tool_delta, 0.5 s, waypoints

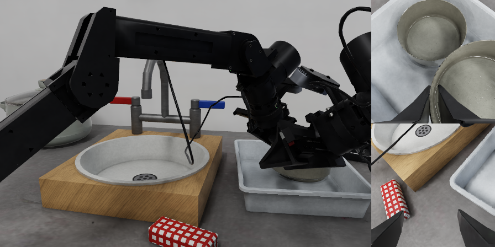R 140 180 436, -58 65 49, 78 27 57, 58. L 195 215 619, 42 81 42, 64 7 -77, 7. Camera 311, 0 26 97, 100 0 0

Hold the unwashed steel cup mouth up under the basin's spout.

R500500500500500500501 L475501540498501499493
